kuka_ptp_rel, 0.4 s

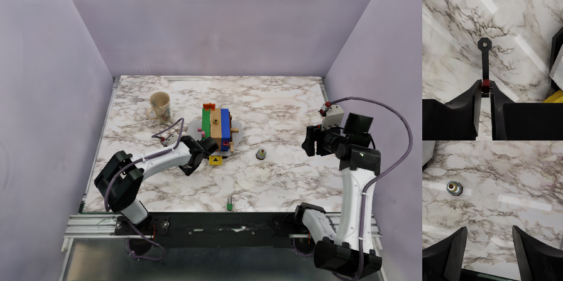R joints -16 52 65 -58 -21 -20, 234 -316 241, 73 17 -67, 23 -97 1, 60. L joints -49 92 60 -60 -28 -97, 216 137 57, 34 33 -88, 74 -67 4, 10. Camera -162 46 951, 50 -1 -87, -1 -100 1

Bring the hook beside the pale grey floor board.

R: GRIP(60.0)
L: PTP_REL {A1 -0.49, A2 0.27, A3 -0.81, A4 0.92, A5 -0.03, A6 -0.56}
L: GRIP(0.0)
